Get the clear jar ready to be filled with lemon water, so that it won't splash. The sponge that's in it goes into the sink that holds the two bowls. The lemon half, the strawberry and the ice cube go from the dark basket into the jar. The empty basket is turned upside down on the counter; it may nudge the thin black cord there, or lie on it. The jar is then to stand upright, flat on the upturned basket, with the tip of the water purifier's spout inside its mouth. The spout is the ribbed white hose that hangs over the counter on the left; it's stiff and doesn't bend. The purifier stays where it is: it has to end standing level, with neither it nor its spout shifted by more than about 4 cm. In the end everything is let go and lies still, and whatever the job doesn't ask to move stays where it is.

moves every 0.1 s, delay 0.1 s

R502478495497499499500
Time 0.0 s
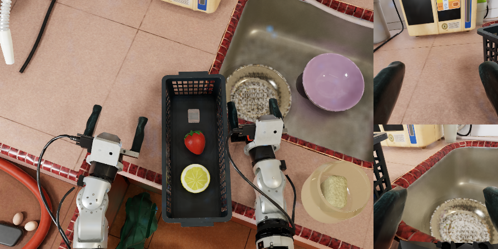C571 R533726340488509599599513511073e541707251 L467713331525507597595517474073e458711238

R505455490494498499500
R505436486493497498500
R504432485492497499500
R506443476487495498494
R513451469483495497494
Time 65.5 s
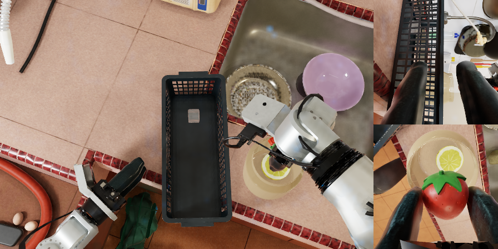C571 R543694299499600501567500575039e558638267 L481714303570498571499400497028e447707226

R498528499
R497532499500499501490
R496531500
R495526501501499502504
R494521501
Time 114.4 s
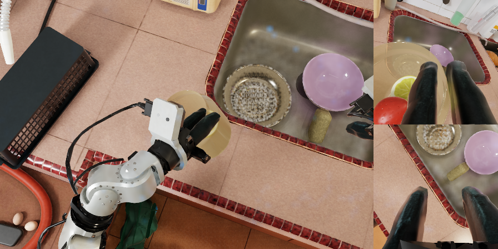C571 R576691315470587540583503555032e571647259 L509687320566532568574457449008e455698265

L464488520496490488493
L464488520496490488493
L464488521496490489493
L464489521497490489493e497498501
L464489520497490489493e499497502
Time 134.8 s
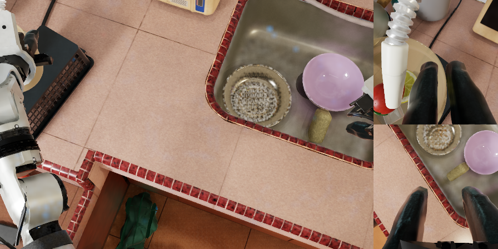C571 R576691315470587540583503555032e571647259 L426685356498556583599492508007e448658276

L506499498500501493494
L505499499500501496494
L505498500500502497494
L505498500500502497494
L505498500500502497494
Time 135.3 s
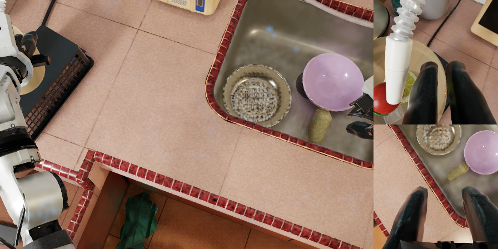C571 R576691315470587540583503555032e571647259 L426685356500556583599487509007e448657276

L505499500
L505499500
L504498501
L503499501
L502499501
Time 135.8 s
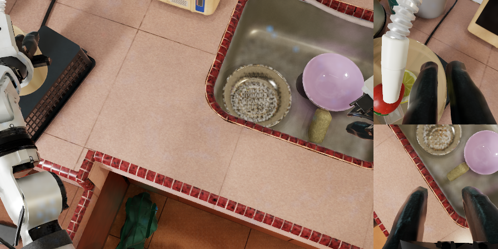C571 R576691315470587540583503555032e571647259 L427685355502556583599485508007e448657276

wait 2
L502499502
L504499502501501500494
L503499502
L502499502
hold
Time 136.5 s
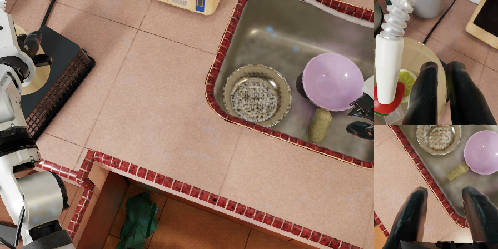C571 R576691315470587540583503555032e571647259 L428685356503556583598484507007e448657276

hold
hold
L498501501
L497503502500501501494
L497503502
L497503501
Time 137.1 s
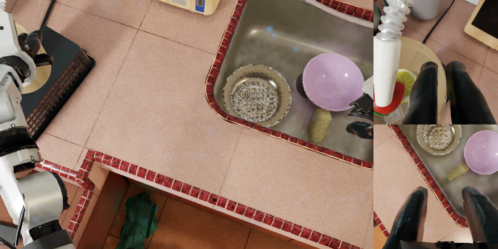C571 R576691315470587540583503555032e571647259 L429685356504555584599484506007e448657276

L497503501
L497503501
L497503500
L497503500
L497502500
L498502500
L498502500
L498502500
L498502501
L498502501
L498502501
L498502501
L498501501
L498501501
L498501501
L499501501
L498501501
L499501500500500500515
L499501500500500500515
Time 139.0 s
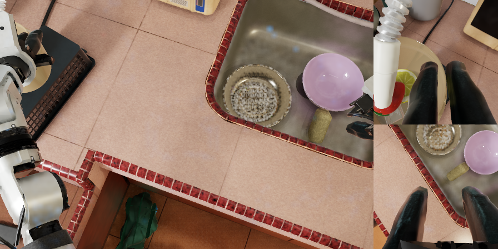C571 R576691315470587540583503555032e571647259 L428685356504554584599485505009e448657276

L501500500500500499510
L503494502
L503494502
L503494502
L503486499
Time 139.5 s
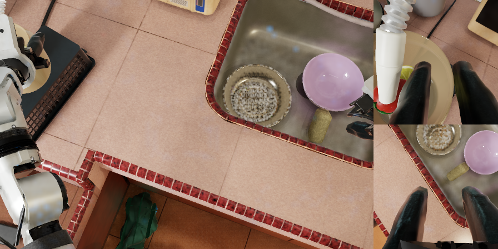C571 R576691315470587540583503555032e571647259 L427687356503556583599485507020e447658276

L503479495502501501500
L502477492
L502478491e478516490
L517474484503502500500
L524475477503502499500
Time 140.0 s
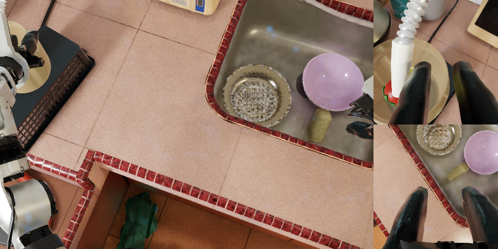C571 R576691315470587540583503555032e571647259 L428680353501556583599487507020e443661273

L524478473503502499500
L523476476503502498500
L516481479503501498500
L513488482
L510491485
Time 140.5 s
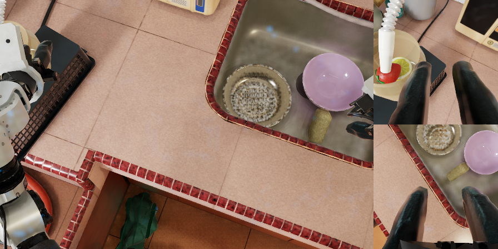C571 R576691315470587540583503555032e571647259 L436674343502555584599487506020e439668271

L507492488
L505495490e496501496
L504496492e493500495
L506497493
L507497493
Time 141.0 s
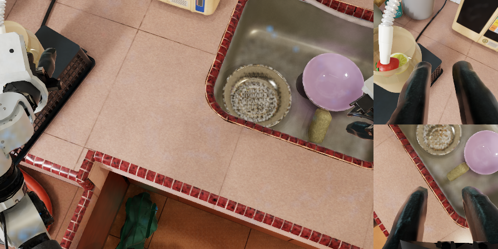C571 R576691315470587540583503555032e571647259 L439671339502554584599487506020e439670270

L505497493
L504498495e494499495
L502500497e492498494
hold
L502501500
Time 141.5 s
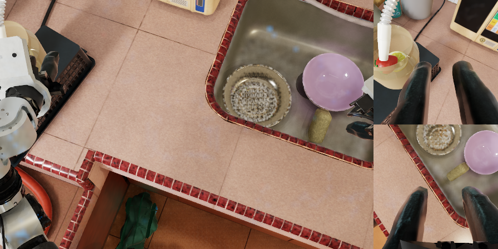C571 R576691315470587540583503555032e571647259 L441670337503554584599487505020e438670269

hold
L498500499
hold
hold
hold
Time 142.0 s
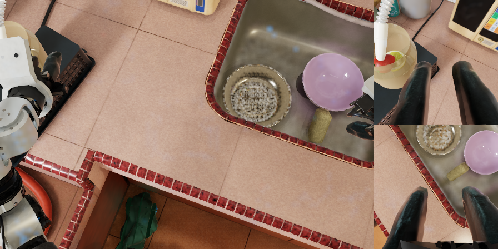C571 R576691315470587540583503555032e571647259 L441670337503554584599486505020e438671269

hold
hold
hold
hold
hold
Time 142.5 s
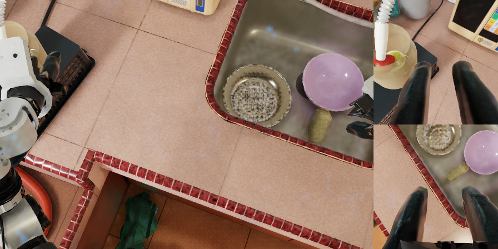C571 R576691315470587540583503555032e571647259 L441670337503554584599486505020e438671269

hold
hold
hold
hold
hold
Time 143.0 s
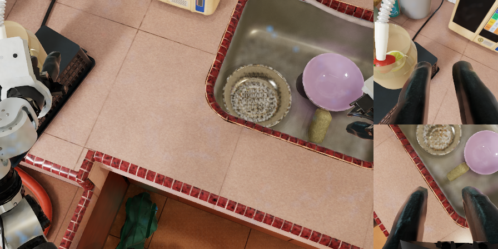C571 R576691315470587540583503555032e571647259 L441670337503554584599486505020e438671269

hold
hold
hold
hold
hold
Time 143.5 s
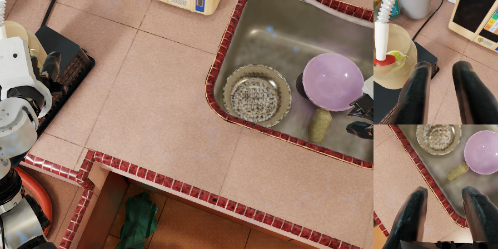C571 R576691315470587540583503555032e571647259 L441670337503554584599486505020e438671269

done
